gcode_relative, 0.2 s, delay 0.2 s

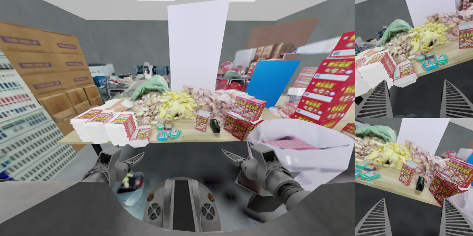R 117 -263 225, 94 -1 -33, 9 -95 31, 119. L 112 259 209, 93 0 -36, -11 -95 -28, 119. Base. Camera -241 25 599, 87 0 -50, 0 -100 0

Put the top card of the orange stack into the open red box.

T1 G91 G1 X0.0 Y0.0 Z0.0 A0.0 B0.0 C0.0 S118.8
M100 (base) 9.0 -4.6 0.4
